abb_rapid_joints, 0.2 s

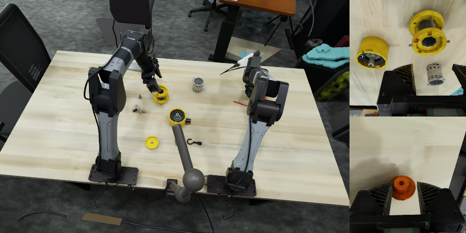R joints -9 129 95 -32 37 -31, 488 -439 38, 22 -64 -73, 16 -72 68, 44. L joints -10 122 115 -76 19 -108, 423 109 129, 5 -34 -94, 99 12 1, 74. Camera -170 -8 846, 50 3 -87, 9 -100 2
T_ROB_R: MoveAbsJ [-9.2,129.0,94.8,-32.3,36.9,-31.0], vmax, fine, tool0;
T_ROB_R: g_MoveTo 44.2;
T_ROB_L: MoveAbsJ [-10.3,121.7,114.6,-76.3,18.9,-107.8], vmax, fine, tool0;
T_ROB_L: g_MoveTo 74.0;

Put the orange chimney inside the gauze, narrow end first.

T_ROB_R: MoveAbsJ [-9.2,128.7,93.4,-31.8,36.1,-31.9], vmax, fine, tool0;
T_ROB_L: g_MoveTo 73.8;
